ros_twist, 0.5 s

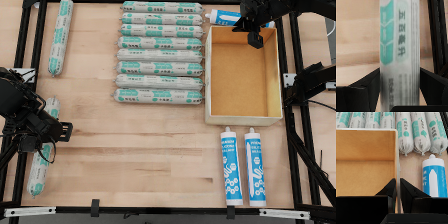R 201 -244 102, 2 63 -78, 100 -3 1, 3. L -165 340 62, -32 6 -95, 9 100 4, 43. Camera -295 -23 915, 25 -1 -97, 1 -100 1

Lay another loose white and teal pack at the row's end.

right_twist: {linear: {x: 0.000, y: 0.000, z: 0.000}, angular: {x: 0.00, y: 0.00, z: 0.00}}
right_gripper: {position: 0.000}
left_twist: {linear: {x: 0.002, y: -0.014, z: -0.003}, angular: {x: 0.00, y: -0.03, z: 0.12}}
left_gripper: {position: 0.000}
